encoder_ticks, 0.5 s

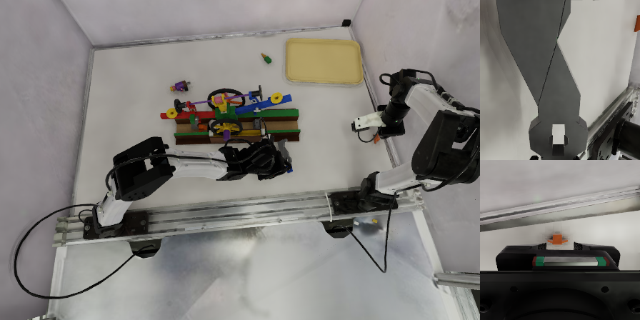R joints -18 84 50 -53 11 -100, 219 -503 70, -2 -19 -98, -99 13 -1, 36. L joints -75 127 80 9 7 -82, 131 -163 54, 9 -78 -62, 2 -62 78, 19. Camera -145 5 885, 36 -2 -93, -9 -100 -2
1848,3004,2618,1440,2172,907,36,1191,3495,2958,2146,2127,1117,19

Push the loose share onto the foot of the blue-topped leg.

1848,3004,2618,1440,2172,907,36,1182,3525,2995,2238,2136,1054,0
